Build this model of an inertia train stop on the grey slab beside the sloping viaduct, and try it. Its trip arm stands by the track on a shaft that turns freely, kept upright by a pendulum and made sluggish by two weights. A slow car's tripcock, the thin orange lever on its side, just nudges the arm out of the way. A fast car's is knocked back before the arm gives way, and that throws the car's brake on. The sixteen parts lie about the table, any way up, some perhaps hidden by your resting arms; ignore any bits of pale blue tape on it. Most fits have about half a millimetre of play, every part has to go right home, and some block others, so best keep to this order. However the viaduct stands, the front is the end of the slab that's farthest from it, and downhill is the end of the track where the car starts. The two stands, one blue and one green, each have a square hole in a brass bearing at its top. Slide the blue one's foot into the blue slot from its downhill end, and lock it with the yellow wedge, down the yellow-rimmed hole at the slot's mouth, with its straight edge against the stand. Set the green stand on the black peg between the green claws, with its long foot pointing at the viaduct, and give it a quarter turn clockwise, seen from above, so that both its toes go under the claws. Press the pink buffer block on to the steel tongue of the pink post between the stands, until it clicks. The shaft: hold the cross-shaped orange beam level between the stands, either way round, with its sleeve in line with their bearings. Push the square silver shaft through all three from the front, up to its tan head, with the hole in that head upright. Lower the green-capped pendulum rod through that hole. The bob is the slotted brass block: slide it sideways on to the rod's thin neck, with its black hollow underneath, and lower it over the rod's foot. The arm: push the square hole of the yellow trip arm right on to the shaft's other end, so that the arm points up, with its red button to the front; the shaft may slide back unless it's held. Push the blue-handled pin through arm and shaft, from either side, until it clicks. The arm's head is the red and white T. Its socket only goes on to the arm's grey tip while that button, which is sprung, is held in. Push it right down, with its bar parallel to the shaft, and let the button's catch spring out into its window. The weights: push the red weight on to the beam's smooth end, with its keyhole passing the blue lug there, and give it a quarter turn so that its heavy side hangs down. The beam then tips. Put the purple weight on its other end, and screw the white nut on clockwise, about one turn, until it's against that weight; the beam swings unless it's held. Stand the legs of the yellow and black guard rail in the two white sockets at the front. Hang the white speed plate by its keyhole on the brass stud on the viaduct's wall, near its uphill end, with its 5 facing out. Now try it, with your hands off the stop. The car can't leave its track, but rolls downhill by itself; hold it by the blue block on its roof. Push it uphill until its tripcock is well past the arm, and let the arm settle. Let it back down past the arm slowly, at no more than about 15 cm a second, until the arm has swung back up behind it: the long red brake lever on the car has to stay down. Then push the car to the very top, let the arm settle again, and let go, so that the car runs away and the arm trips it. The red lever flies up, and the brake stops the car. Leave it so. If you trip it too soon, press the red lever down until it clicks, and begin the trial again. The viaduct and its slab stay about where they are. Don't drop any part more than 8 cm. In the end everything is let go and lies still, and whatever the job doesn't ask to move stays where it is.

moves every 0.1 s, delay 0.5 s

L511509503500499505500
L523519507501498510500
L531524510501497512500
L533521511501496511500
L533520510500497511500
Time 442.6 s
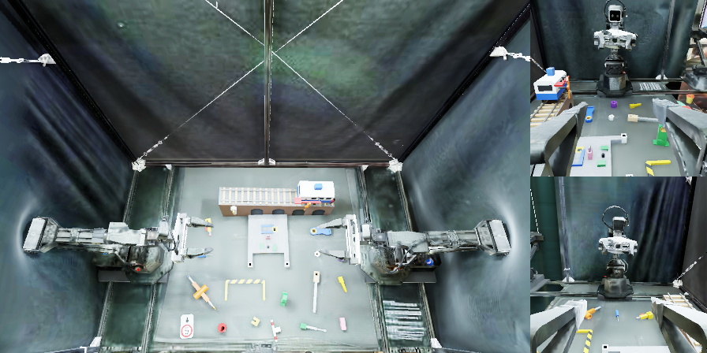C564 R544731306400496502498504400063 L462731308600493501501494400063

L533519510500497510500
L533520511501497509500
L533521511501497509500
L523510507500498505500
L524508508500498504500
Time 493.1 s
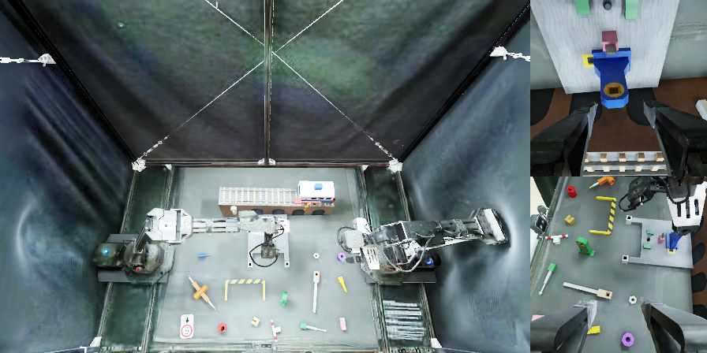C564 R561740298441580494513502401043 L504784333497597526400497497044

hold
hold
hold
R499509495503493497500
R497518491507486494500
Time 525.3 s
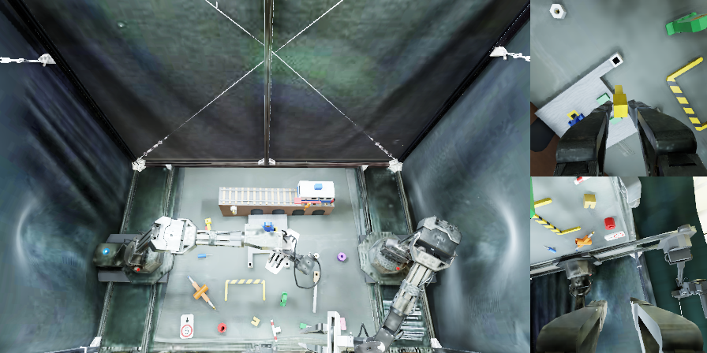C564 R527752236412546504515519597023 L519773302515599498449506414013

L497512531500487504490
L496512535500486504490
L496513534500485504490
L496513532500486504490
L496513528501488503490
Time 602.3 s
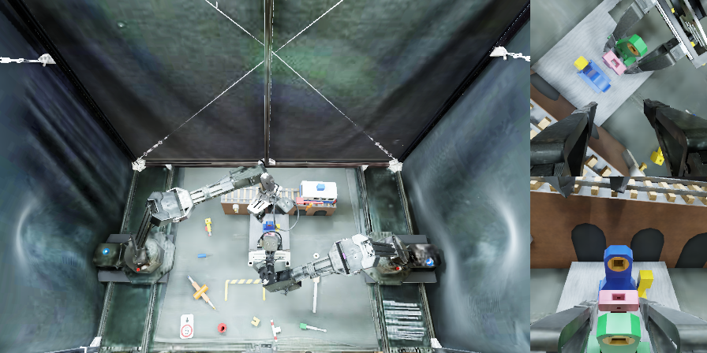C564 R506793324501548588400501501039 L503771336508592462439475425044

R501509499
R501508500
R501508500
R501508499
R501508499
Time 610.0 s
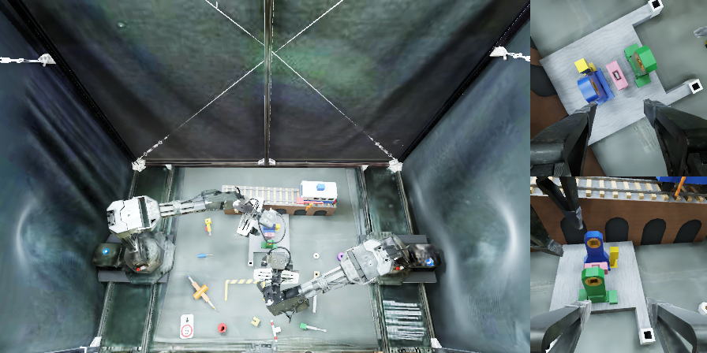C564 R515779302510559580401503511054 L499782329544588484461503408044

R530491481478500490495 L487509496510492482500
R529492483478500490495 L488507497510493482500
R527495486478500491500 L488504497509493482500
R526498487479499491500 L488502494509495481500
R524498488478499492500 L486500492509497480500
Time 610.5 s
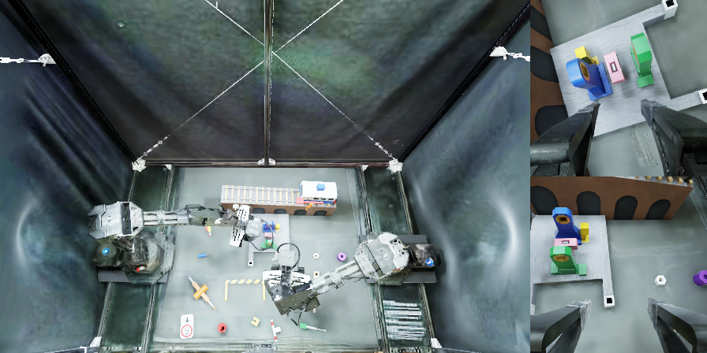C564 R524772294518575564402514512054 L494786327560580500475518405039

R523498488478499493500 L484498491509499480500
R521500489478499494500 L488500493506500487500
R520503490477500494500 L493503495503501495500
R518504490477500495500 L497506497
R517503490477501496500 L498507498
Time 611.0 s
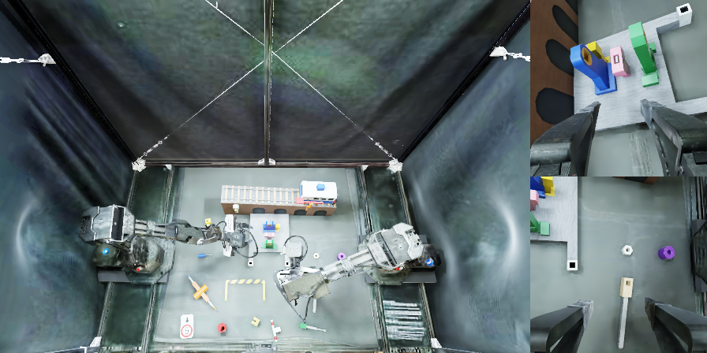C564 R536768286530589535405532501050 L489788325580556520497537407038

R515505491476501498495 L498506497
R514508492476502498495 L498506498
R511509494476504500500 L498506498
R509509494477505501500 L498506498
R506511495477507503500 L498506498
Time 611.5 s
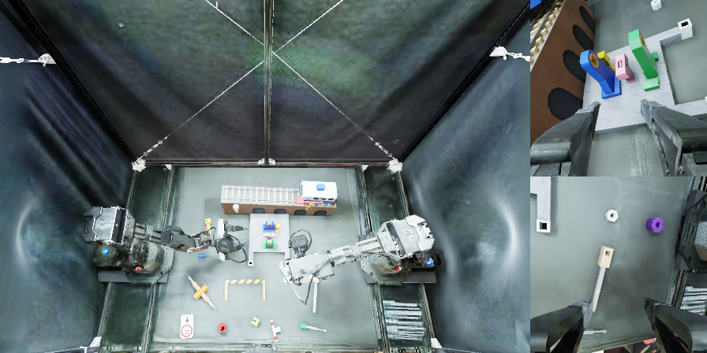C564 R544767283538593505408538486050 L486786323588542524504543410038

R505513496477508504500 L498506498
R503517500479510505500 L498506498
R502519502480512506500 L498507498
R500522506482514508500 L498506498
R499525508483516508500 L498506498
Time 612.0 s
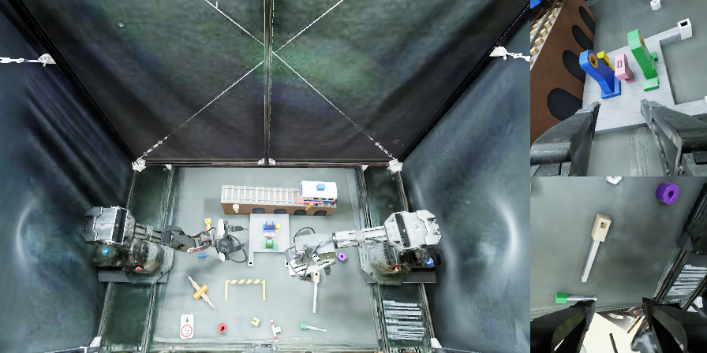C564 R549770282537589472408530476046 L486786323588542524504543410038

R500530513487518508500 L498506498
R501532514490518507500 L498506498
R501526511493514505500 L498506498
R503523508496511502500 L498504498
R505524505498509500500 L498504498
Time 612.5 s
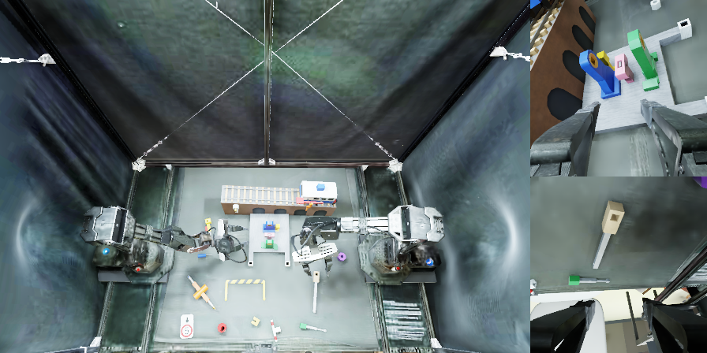C564 R550777284521579443403513482046 L486786323588542524504543410038

R505523504498508499500 L498504498
R505520504498507499500 L499504498
R504517503498505498500 L499504498
R504515501498505498500 L499503499
R504514500498504498500 L499503499
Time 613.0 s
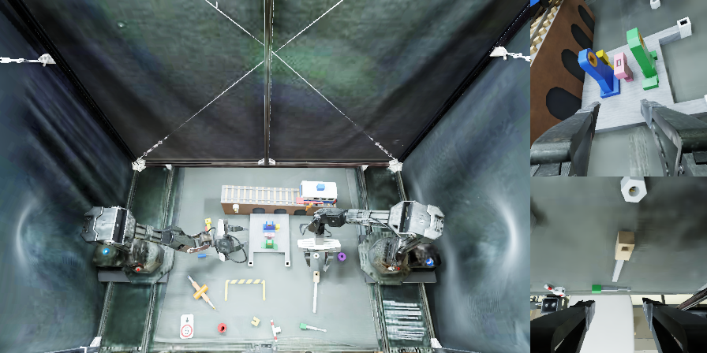C564 R550787291500574433400500500046 L486786323587542524504543410038

R505514500498504498500 L499503499
R505514501498504498500 L499503499
R505513501498504498500 L499503499
R504511499498503497500 L499503499
R503508497498503497500 L499503499
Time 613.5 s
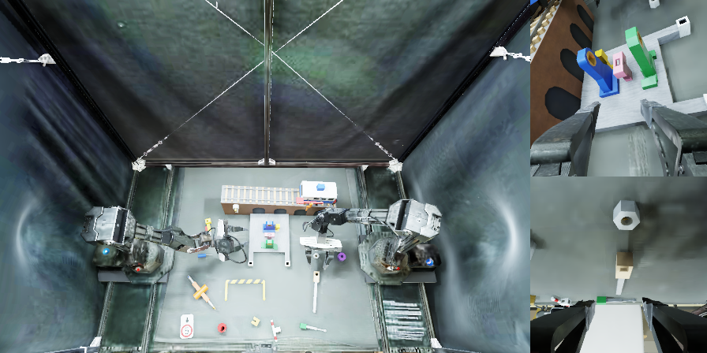C564 R551793293494575434400498507046 L485787323587542524503543410038

R503506496498502497500 L499503499
R504506496498502497500 L499503499
R503506497498501498500 L499503499
R503505497498501498500 L500502499
R503505496498501497500
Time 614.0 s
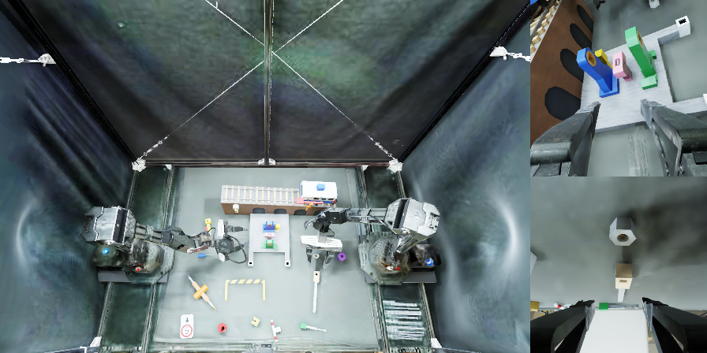C564 R552796295491575434401497510046 L485787323587542524503543410038

R503505496498502497500
R503505497498502498500
R503505497498502498500
R503505497498502497500
R503505497498501497500
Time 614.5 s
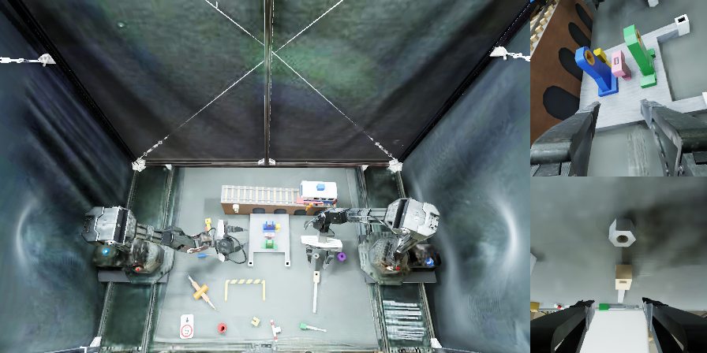C564 R552796295491575434401497510046 L485787323587543523503543410038

R502505497498501498500
R502505497498501498500
R502505497498502498500
R502505497498502498500 L490501490495503505500
R502504496498501497500 L481502481491505510500
R503505497498501497500 L475501474489507513500
R503505497498501498500 L473501470489508515500
R502504497498502498500 L472502469490509517500
R502505497498502498500 L472502469491510517500
R503505496498501497500 L474500470493509518500
R503505497498501497500 L476497471494509518500
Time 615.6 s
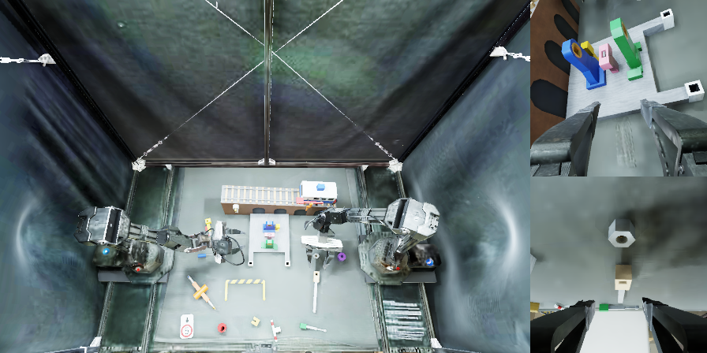C564 R552796295491575434401497510046 L481788319584551517496537407038

R502504497498501498500 L478495473498510517500
R502504497498502498500 L479495474499510517500
R502504497498502498500 L481494475501510517500
R502505497498502497500 L482494476501510518500
R503505496498501497500 L483494477503510518500
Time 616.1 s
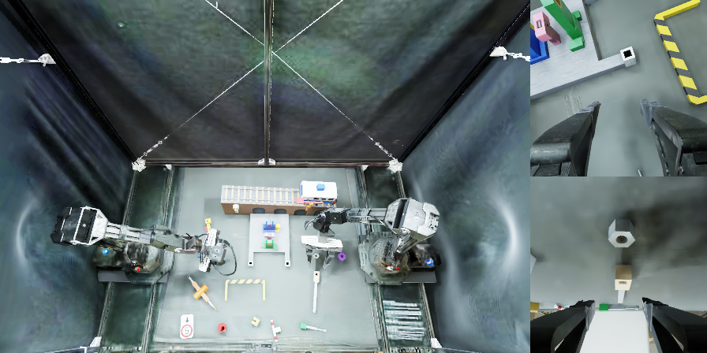C564 R552796295491575434401497510046 L468791305568573497477518404038

R502504496498501498500 L483495479504510518500
R502504497498501498500 L484496480505510518500
R503505497498501497500 L485496480506510517500
R502505497498502498500 L486497481507509517500
R502504497498502498500 L486497482508509516500
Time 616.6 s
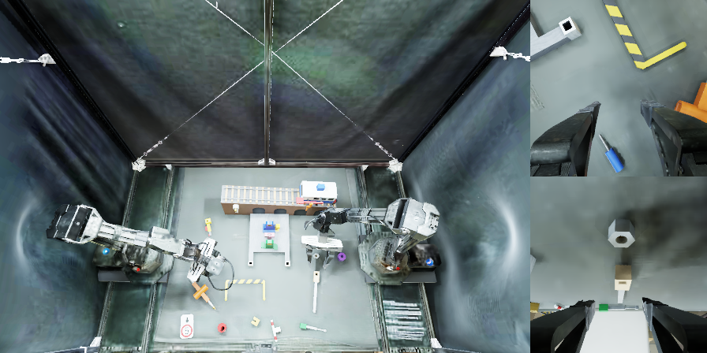C564 R552796295491575434401497510046 L457791294543590488459507409038

R502504497498502497500 L486498483509510516500
R503505496498501497500 L487499484510510516500
R503505496498501498500 L488500485510509515500
R502505497498501498500 L489500486510508512500
R502504497498501498500 L493499490508506509500
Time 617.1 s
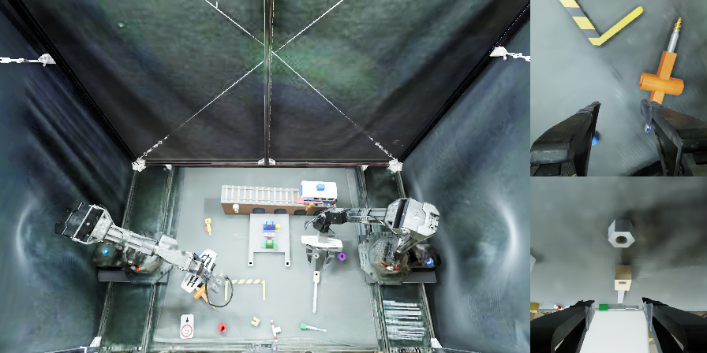C564 R552796295491575434401497510046 L448792285514599492446501416038

R502504497498501498500 L496500492506505506500
R503505497498501497500 L498502494504504504500
R502505497498502497500 L498502494503504504500
R502504497498502498500 L498502495503503503500
R502504497498501498500 L498502495503503503500
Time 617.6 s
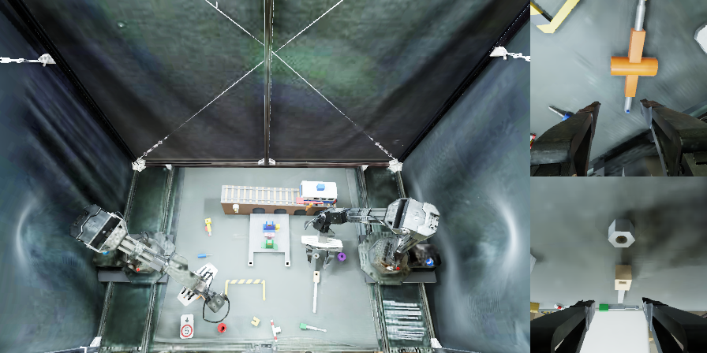C564 R552796295491575434401497510046 L441793279490599507435499424038

R503505497498501498500 L499502495503503503500
R502504497498502498500 L500500496503502502500
R502505496498502498500 L502498496
R503505496498501497500 L503497497
R502504497498501498500 L504497498
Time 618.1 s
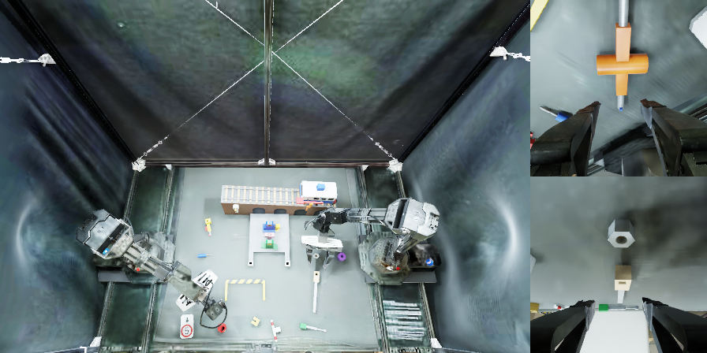C564 R552796295491575434401497510046 L438796277483597515431499428038

R503504497498501498500 L503497497
R502504497498502497500 L504496497
R503505496498501497500 L503496498
R502505497498501498500 L504497498
R502505497498501498500 L503496497
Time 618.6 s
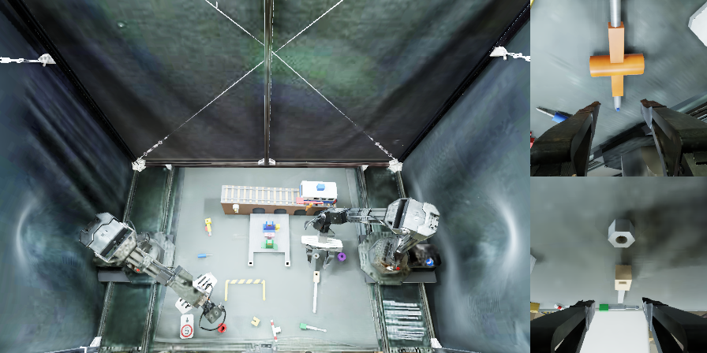C564 R552796295491575434401497510046 L437797277480596518430499429038

R502505497498502498500 L504497498
R502504496498501498500 L504496498
R503504497498501497500 L504496498
R503505497498501497500 L504496498
R502505497498501498500 L504496498
R502504497498501498500 L504496498
R502504497498502498500 L503497498
R502504497498502498500 L501499499
R502504497498502498500 L501499500
R503505496498501497500
R502511490498501498500 L499508501
R501517486498501498500 L497515502500501499500
R501519484498501497500 L495517504
R502518484497501497500 L493517506
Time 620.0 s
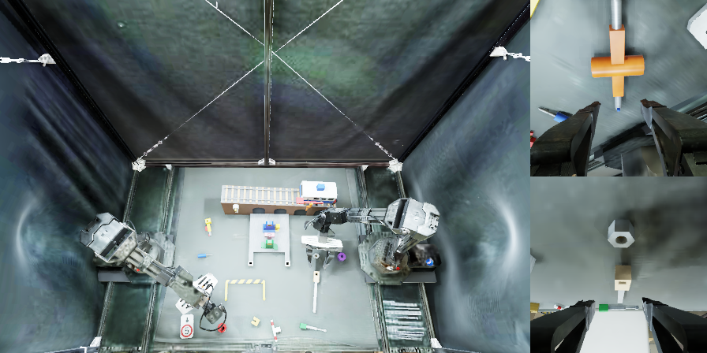C564 R552796295491575434401497510046 L438797276481596518430499429038

R503516486498501497500 L493515505
R504514487498501497500 L494514505
R504513488498501497500 L494512505
R505511490498500497500 L495509504
R505511490498500497500 L494508505
R505512490498500497500 L494509505
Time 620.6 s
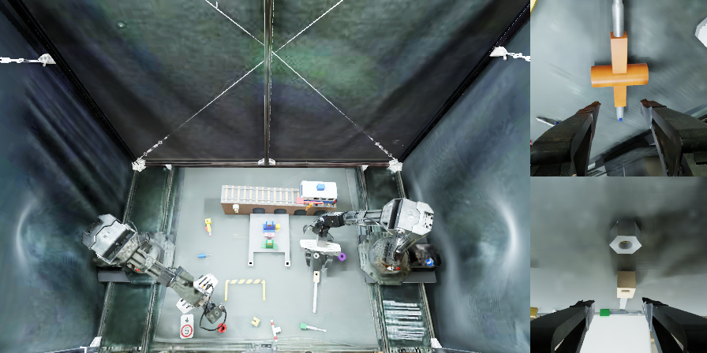C564 R551800292490575434401497511046 L438801277483597518429500430038

R504512489498501497500 L494510505
R505510491498501497500 L495508504
R506508493498501497500 L495505504
R506507494498500497500 L495503504
R506506494498500497500 L496503504
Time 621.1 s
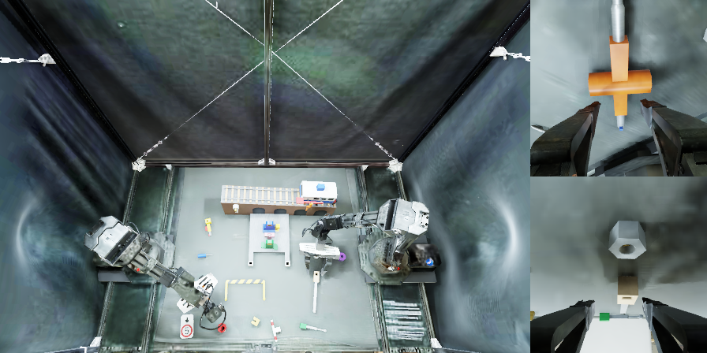C564 R550803289490575434401497511046 L437805277483597518429500430038

R506506494498500497500 L496503504
R506506494498500496500 L496502504
R505506494498500497500 L496502504
R505506494498500497500 L496502504
R505506495499501497500 L496502504
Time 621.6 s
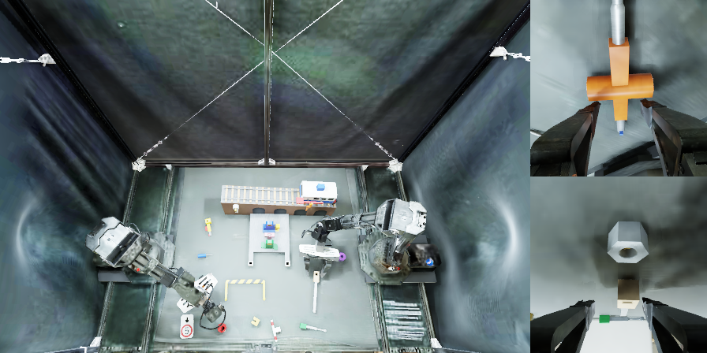C564 R550804288490574434401497511046 L437807277483597518429500430038

R505506495499501497500 L496502504
R505506494498501497500 L497502503
R505505494498501497500 L498501502
R506505494498500497500
R506505495498500497500
R506505494498500497500
R505505495499500497500
R506507494499500497500
R508507492498500497500
R509508492498501497500
R510509492498501497500
R508508493499501497500
R506507493499501497500
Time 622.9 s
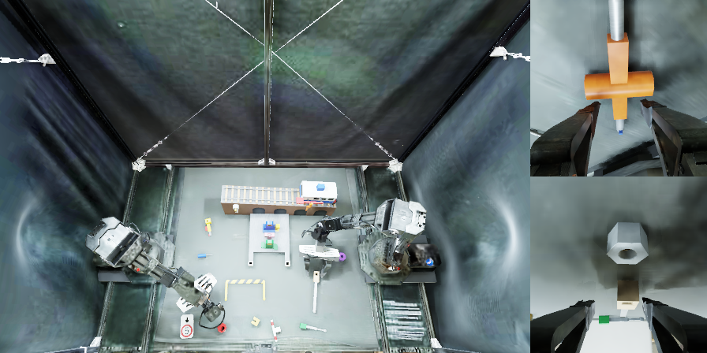C564 R550804288490574434401497511046 L436807278482597519429500430038

R506506494498500497500
R506506494498500497500
R506506495498501497500
R506506495498501497500
R505506495498501497500
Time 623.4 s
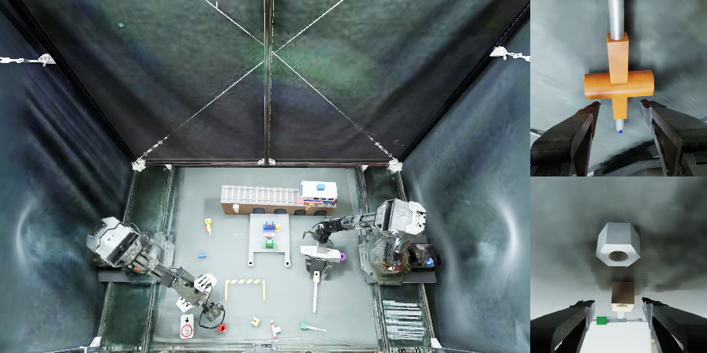C564 R551805287490574434401497512046 L436807278482597519429500430038

R506506495498500496500
R506506495498500496500
R506506495499501497500
R505505496499501497500
R505505495499501497500
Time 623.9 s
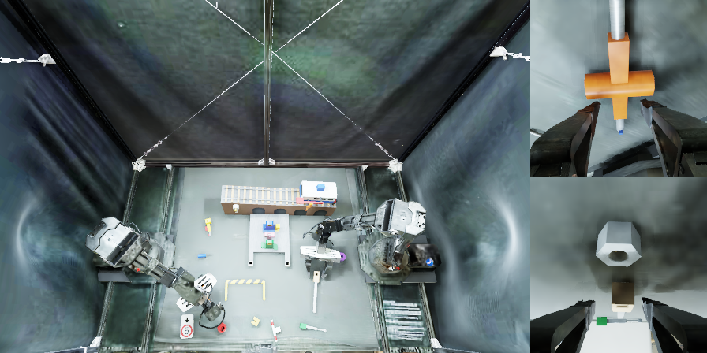C564 R551805287490574434401496511046 L436807278482597519429500430038

R505505495498501497500
R505505495498501497500
R505505495498501497500
R505505495499501497500
R505505495499501497463
R506505495499500497463
R506504495498500497477
R506504495498500497489
R505505495498501497489
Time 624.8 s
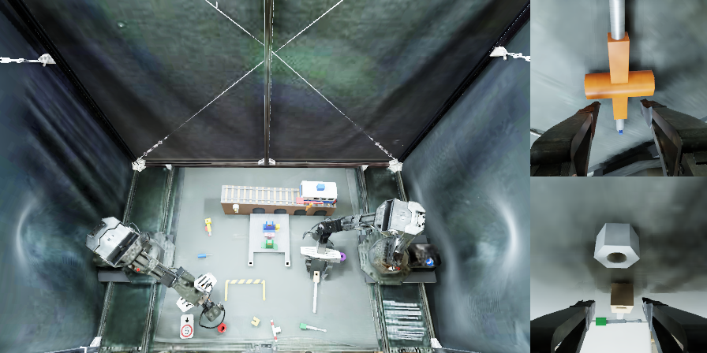C564 R551806287490574434401497511046 L436807278482597519429500430038

R505505496499501497489
R505505495499501497490 L500500500500500500467
R505505495498501497490 L500500500500500500467
R505504495498501497490 L500500500500500500481
R505504495498501497490 L500500500500500500493
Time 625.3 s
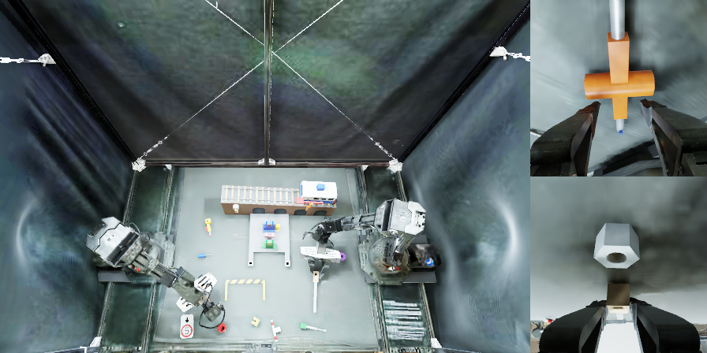C564 R551806287490574434401497511020 L436807278482597519429500430038

R505505496499501497490 L500500500500500500493
R505505496499501497490 L500500500500500500493
R505505495498501497490
R505504495498501497490
R505505495498501497490
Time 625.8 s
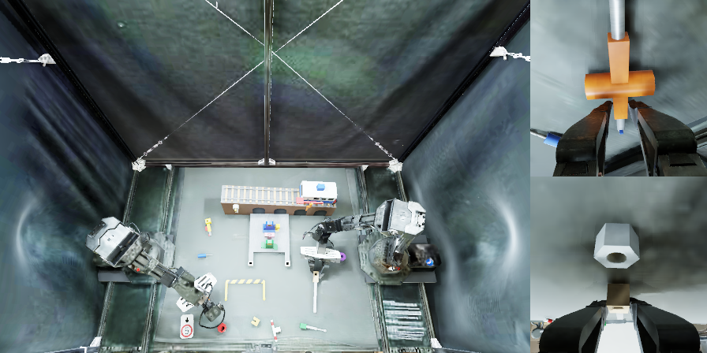C564 R551806287490574434401497511020 L436807278482597519429500430013

R505505496499501497490
R505505496499501497490
R505505495498501497490
R505504495498501497490
R505505495498501497490
R505505496499501497490
R505505496499501497490
R505505495498501497490
R505504495498501497490
R505505495498501497490
R505495496499501497490 L500490500
R505485496499501497490 L500480500
R504487496 L502481499
R503494496 L505488497
R502500496 L506494496
R501501496 L506495496499501497490
R502502496 L506495496499501497490
R501502496 L506495495498501498490
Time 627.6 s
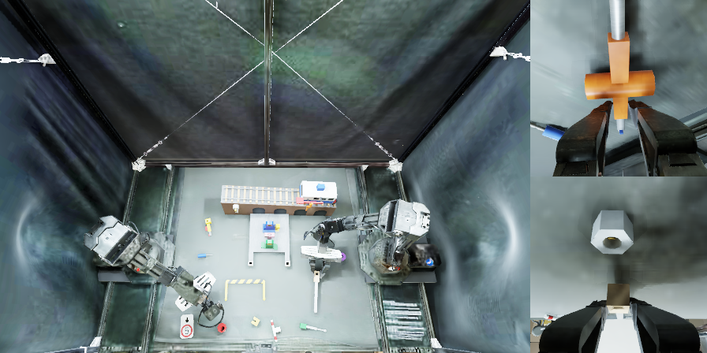C564 R552803287491575434401498512020 L434805279480596520429500429013

R501502496 L506495495
R501502496 L506495495
R501502496 L506495496
R502502496 L506495496
R501502497 L506495496
